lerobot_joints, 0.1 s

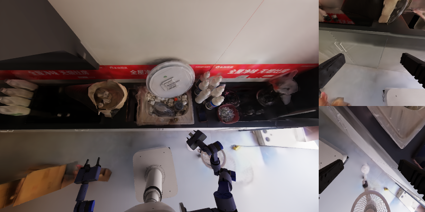R joints -75 57 107 -142 42 117 -20, 418 -421 84, 38 0 -93, 57 -79 23, 82. L joints 108 91 -74 -139 22 48 -14, 349 428 114, 85 1 -53, 1 -100 0, 82. Base. Head -28 47. Camera 441 -133 1050, 29 -5 -96, -15 -99 0
{"right_j1.pos": -74.9, "right_j2.pos": 57.1, "right_j3.pos": 107.2, "right_j4.pos": -142.3, "right_j5.pos": 42.0, "right_j6.pos": 116.9, "right_j7.pos": -19.5, "right_grip.pos": 100, "left_j1.pos": 108.2, "left_j2.pos": 91.1, "left_j3.pos": -73.7, "left_j4.pos": -139.5, "left_j5.pos": 22.4, "left_j6.pos": 48.2, "left_j7.pos": -13.6, "left_grip.pos": 100, "forward.pos": 0.0, "left.pos": 0.0, "turn_left.pos": 0.0, "pan.pos": -27.8, "tilt.pos": 47.0}

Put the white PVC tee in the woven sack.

{"right_j1.pos": -74.9, "right_j2.pos": 57.1, "right_j3.pos": 107.2, "right_j4.pos": -142.3, "right_j5.pos": 42.0, "right_j6.pos": 116.9, "right_j7.pos": -19.5, "right_grip.pos": 100, "left_j1.pos": 108.2, "left_j2.pos": 91.1, "left_j3.pos": -73.7, "left_j4.pos": -139.5, "left_j5.pos": 22.4, "left_j6.pos": 48.2, "left_j7.pos": -13.6, "left_grip.pos": 100, "forward.pos": 8.8, "left.pos": 5.0, "turn_left.pos": 0.3, "pan.pos": -27.8, "tilt.pos": 47.0}
